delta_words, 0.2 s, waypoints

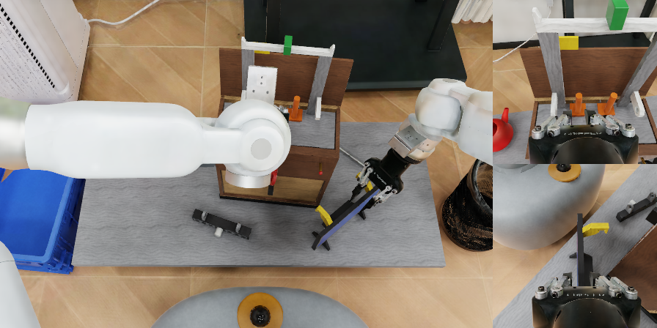R 246 928 338, -39 87 -31, -63 0 77, 28. L 32 711 451, 8 76 64, 99 0 -12, 21. Camera 1233, 0 90 43, 100 0 0

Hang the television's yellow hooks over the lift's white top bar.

R open 1 L up 7 near 6 tipaway 0 open 1
